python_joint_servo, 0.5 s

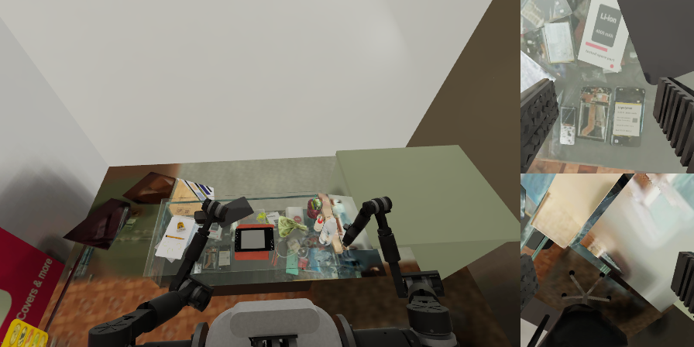R joints -65 61 85 -104 35 124 -28, 483 -430 96, 0 0 -100, 67 -75 0, 80. L joints -118 -105 116 -83 11 105 -29, 625 266 73, 23 9 -97, 7 -100 -7, 56. Camera -43 21 1268, 64 -2 -77, -5 -100 -2
right.servo_j([-1.127, 1.063, 1.476, -1.808, 0.612, 2.167, -0.492])
right.gripper.move(0.080)
left.servo_j([-2.067, -1.830, 2.021, -1.442, 0.189, 1.831, -0.512])
left.gripper.move(0.056)

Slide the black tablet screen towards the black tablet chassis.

left.servo_j([-2.148, -1.899, 2.321, -1.145, 0.242, 1.676, -1.008])
left.gripper.move(0.058)
